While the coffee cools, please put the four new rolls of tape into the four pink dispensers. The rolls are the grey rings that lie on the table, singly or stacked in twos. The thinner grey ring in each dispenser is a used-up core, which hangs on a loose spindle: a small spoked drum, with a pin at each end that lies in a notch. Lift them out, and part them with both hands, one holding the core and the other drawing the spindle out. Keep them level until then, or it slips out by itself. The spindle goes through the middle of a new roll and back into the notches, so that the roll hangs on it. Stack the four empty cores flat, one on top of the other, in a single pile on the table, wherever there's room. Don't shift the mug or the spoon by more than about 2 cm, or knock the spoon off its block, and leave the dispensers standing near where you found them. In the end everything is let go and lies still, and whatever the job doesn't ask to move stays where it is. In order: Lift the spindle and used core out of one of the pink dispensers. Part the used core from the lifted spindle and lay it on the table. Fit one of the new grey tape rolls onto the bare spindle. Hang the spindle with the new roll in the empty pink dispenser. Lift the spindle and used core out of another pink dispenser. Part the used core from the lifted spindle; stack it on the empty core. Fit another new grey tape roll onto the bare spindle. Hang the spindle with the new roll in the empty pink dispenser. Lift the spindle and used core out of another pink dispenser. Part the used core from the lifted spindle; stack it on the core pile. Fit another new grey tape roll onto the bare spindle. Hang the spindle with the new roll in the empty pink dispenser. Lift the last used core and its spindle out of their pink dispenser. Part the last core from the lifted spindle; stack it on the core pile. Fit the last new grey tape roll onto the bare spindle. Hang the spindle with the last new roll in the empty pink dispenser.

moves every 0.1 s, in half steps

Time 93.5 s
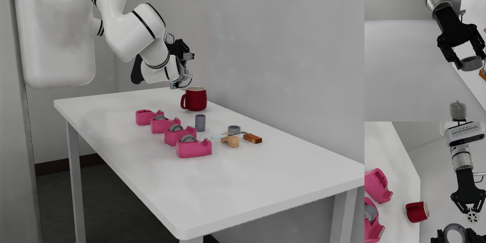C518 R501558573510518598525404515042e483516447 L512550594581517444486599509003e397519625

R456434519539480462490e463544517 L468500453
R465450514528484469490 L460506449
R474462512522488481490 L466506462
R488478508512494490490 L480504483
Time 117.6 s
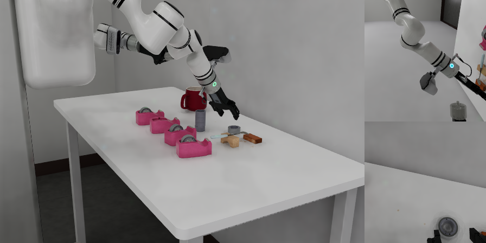C518 R542596571544574551576500434052e492516481 L497549590581517445486599509003e380516627

R504536499505506494500
R496512499
hold
hold
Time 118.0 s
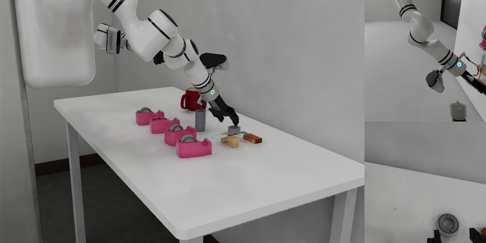C518 R542599571545573551575500433052e489520481 L497549590581517445486599509003e380516627

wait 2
R512514513
R520530525
R517532529
R512528528
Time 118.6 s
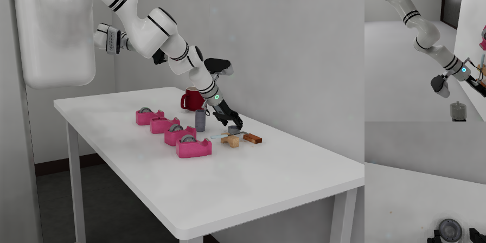C518 R546604575545573551574500433052e488519490 L497549590581517445486599509003e380516627

R512522519
R509518516
R503512512
R500506508
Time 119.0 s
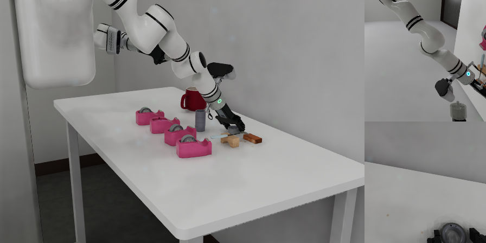C518 R548608577545573551574500433052e487517497 L497549590581517445486599509003e380516627

R499502504500500500460
R499500502500500500460
R499500502500500500460
R499500502500500500460
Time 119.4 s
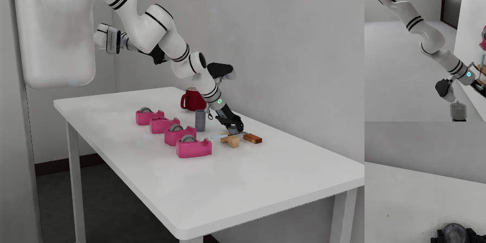C518 R548608578545573551574500433042e486517498 L497549590581517445486599509003e380516627

R498500501500500500460
hold
hold
hold
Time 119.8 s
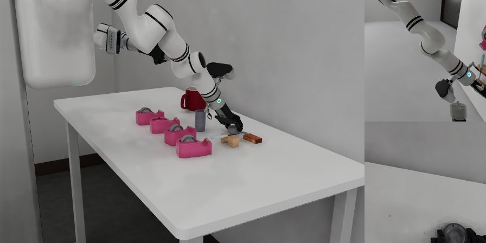C518 R547608578545573551575500433042e487517497 L497549590581517445486599509003e380516627

hold
R500472500499498498490
R498442501501494496490
R494428502507468481490
R487436498510448470490
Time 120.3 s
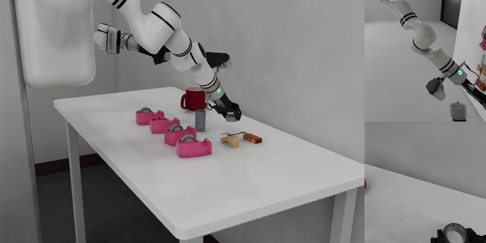C518 R545597580542568560584496446042e492515487 L497549590581517445486599509003e380516627

R483450492513442467490
R480454497515440466490
R475454499514442463490
R471452500515442458490
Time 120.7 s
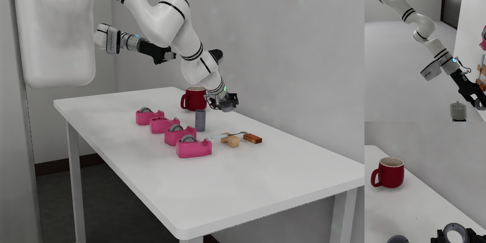C518 R539587580527551582595474485042e496511476 L497549590581517445486599509003e380516627

R452450499516446456490
R446448493517450451490
R434442494520456448490e472532452
R431440491521462444490e467536449
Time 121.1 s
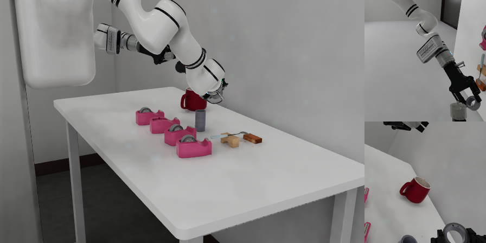C518 R528575579511532594578439511042e493515469 L497549590581517445486599509003e380516627

R416442489523468443490
R410436493527472442490
R408432491527474442490
R408432491527474442490
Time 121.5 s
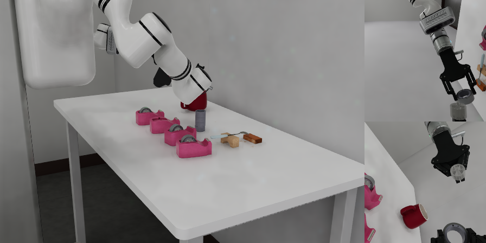C518 R510561577500511599540409510042e486521460 L497549590581517445486599509003e380516627

R414434492526476447490
R419440492525478451490e471520486
R438454493519482463490e479514492
R453470497512488476490
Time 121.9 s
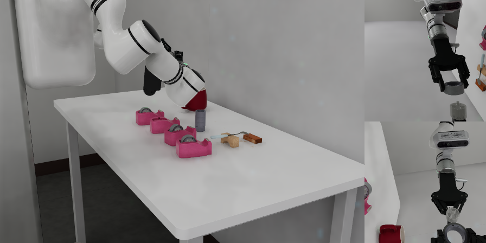C518 R496551576488498599508400499042e481524457 L497549590581517445486599509003e381516627

R477484498506494486490 L519504488
R491494498 L536508475
L541508469
L538508472
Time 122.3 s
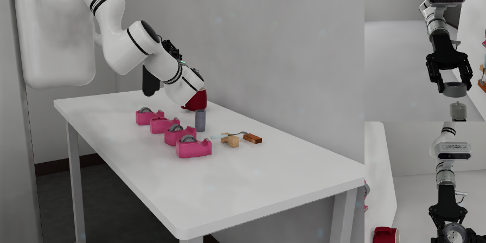C518 R494549575486496599504400497042e480524457 L503551586582517445486599510003e385518626

L522504483
L508502491
hold
hold
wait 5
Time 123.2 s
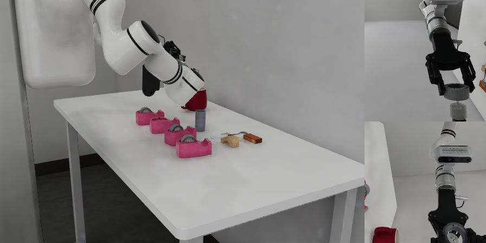C518 R494549575486496599504400497042e480524457 L505551584581517445486599509003e387519625

L498498494
L495498489
L493498490
L492500494
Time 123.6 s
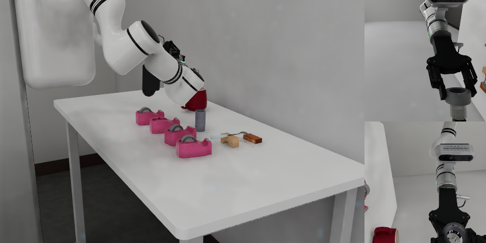C518 R494549575486496599504400497042e480524457 L504551582581517444486599510003e386519625

L493500492
L494500493
L492500494
L491500490
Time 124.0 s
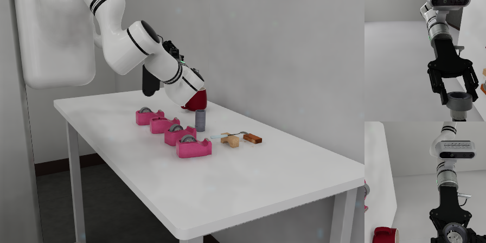C518 R494549575486496599504400497042e480524457 L503550581581517444486599509003e385519625

L491502492
L492502494
L491502492
L491500492
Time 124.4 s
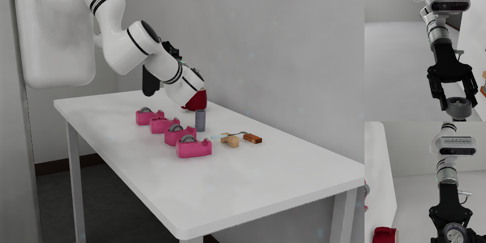C518 R494549575486496599504400497042e480524457 L501550579581517444486599509003e383519624

L491500492
L491502492
L492504494
L498502499
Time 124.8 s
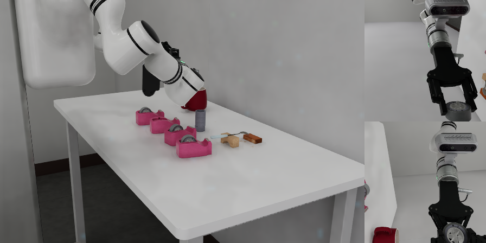C518 R494549575486496599504400497042e480524457 L500551577581517445486599510003e382520624

hold
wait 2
L498500499500500500515
L498500499500500500515
L477496515500500500511
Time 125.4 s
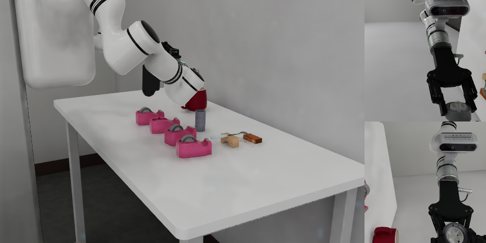C518 R494549575485496599504400497042e480524457 L499551577581517445486599509015e381519624

L457490531
L456492527479496514500
L466496518460492528500
L478498504441488540517
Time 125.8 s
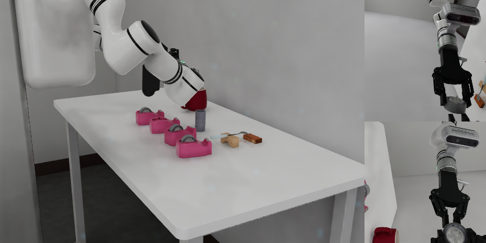C518 R494549575485496599504400497042e480524457 L492549581581517444472595487019e376515626

L489498497427484550517
L494498495422484554510
L494498495422484554500e496486509
L494498495424484553500e495488506
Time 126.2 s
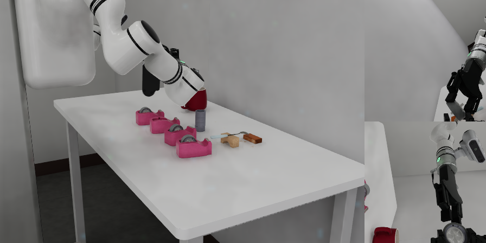C518 R494549575485496599504400497042e480524457 L490549580581517444445553436032e375512628

L493498492424484553500
L498500494436486546500
L502498493450488535500
L515500487472494519500
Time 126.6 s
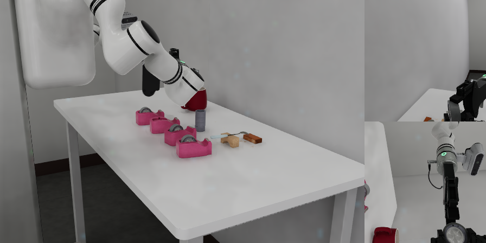C518 R494549575485496599504400497042e480524457 L490549578581517444443503418032e376509630

L526504482493498504500
L523502485
L510500491
L504500499500500500468
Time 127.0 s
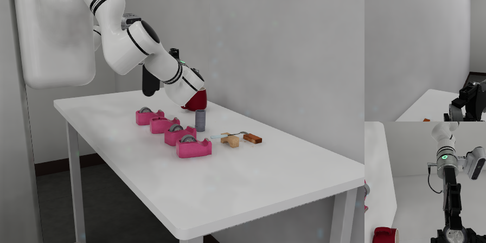C518 R494549575485496599504400497042e480524457 L493550576582517445444500417026e379511630

L502500499500500500468
L502500499500500500481
L500500500500502500483
L500498500500502500483
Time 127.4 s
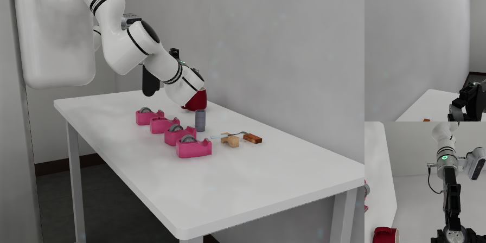C518 R494549575486496599504400497042e480524457 L494550576581517444443500418018e379511630

L500498500500500500483
hold
hold
hold
R498500501500500500514
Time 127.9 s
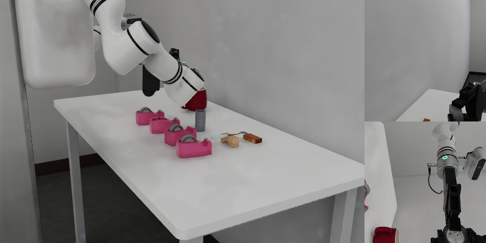C518 R494549575486497599504400497042e480524456 L494550576581517444444500417018e379511630

R498500501500500500512
R503500474500500500510 L482510511500496506490
R508502448 L464520525500492515490
R511508424498504501494 L473560522502478537490
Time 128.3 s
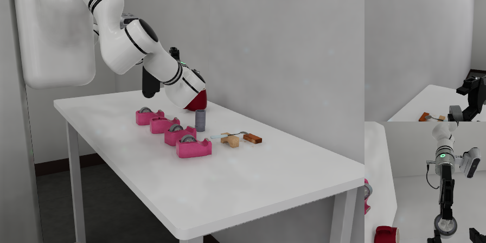C518 R495549569486496599504400497052e479523453 L490553578582524448448495415018e377508631

R513508415498508501494 L491592511504466555490
R510508426500508500500 L498592501504466557490
R507506444501506502500 L504584499506466557490
R502504472 L501572498508468556490
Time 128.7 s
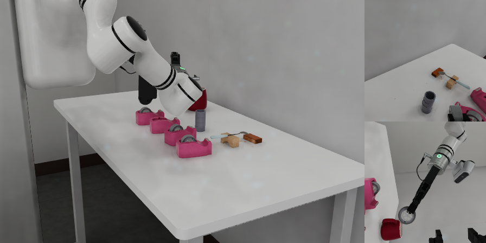C518 R496551556490496599505400497047e475521444 L489573580575560471478481404018e386506633

R504502491e488504493 L499558490508470556490e648488509
Re491506498 L497542490512470557490e681472491
L498528492517472558490
L492520488517472560490
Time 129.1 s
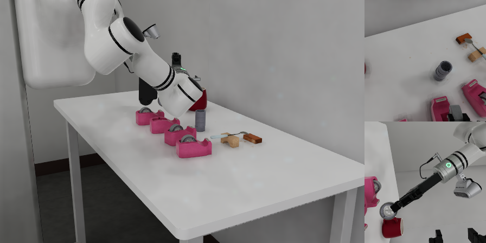C518 R497551555490497599504400497047e474522444 L486583580546588492510486402018e418502630

L488518489518472561490
L492532486511480547490
L494548485508486533490
L492536494505494517490
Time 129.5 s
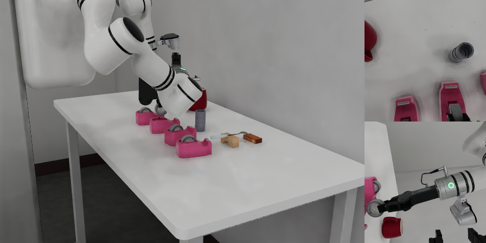C518 R497551555490496599505400497047e474522444 L484590579518598504527500404018e437499617

L498510492
hold
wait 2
L498506499
L495510497
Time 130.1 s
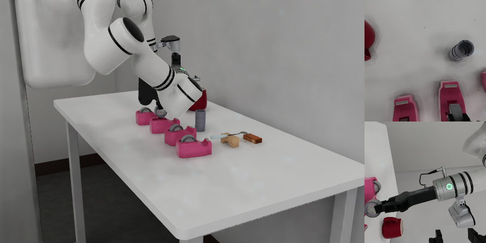C518 R497551555490496599505400497047e474522444 L484591579517598505526500404018e438500615

L493510496
L495512497
L498516499500498500490
L499514498
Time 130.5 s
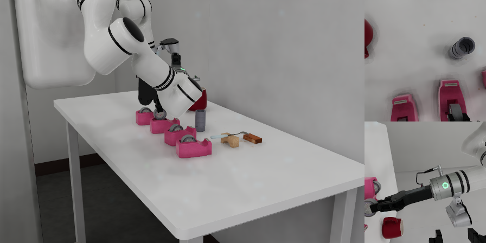C518 R497551555490496599505400497047e474522444 L483594578517598505527501404018e438501615

L498514499
L500514500
L498514501
L500514500
